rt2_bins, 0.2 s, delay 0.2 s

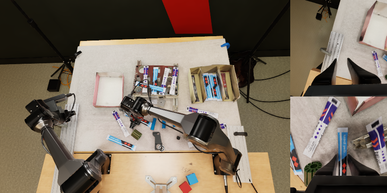R 222 117 18, 7 14 -99, 90 -44 0, 28. L 196 445 151, 30 9 -95, 31 -95 1, 28. Camera -38 -1 955, 38 8 -92, 0 -100 -8

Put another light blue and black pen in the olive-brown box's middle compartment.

0 127 129 131 128 129 128 255 128 128 128 128 128 128 182
